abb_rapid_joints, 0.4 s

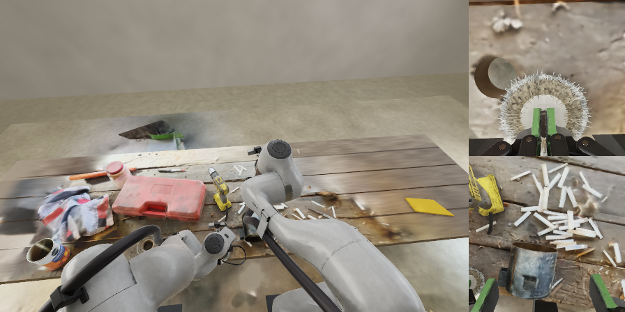R joints 7 -33 5 -145 1 130 0, 441 -214 355, 31 2 -95, 22 -97 4, 85. L joints 70 -14 -127 -159 -4 173 -53, 274 -9 33, 22 1 -98, 2 -100 0, 4. Camera -40 -69 1083, 67 -5 -74, -8 -100 -1
T_ROB_R: MoveAbsJ [7.3,-32.8,4.9,-144.5,0.8,129.7,0.4], vmax, fine, tool0;
T_ROB_R: g_MoveTo 85.1;
T_ROB_L: MoveAbsJ [69.9,-14.1,-127.0,-158.6,-4.3,173.4,-53.1], vmax, fine, tool0;
T_ROB_L: g_MoveTo 3.6;

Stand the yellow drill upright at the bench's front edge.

T_ROB_R: MoveAbsJ [9.8,-19.5,7.7,-133.1,2.0,126.8,0.8], vmax, fine, tool0;
T_ROB_L: MoveAbsJ [69.6,-13.6,-126.3,-158.6,-4.3,172.7,-52.9], vmax, fine, tool0;
T_ROB_L: g_MoveTo 0.4;
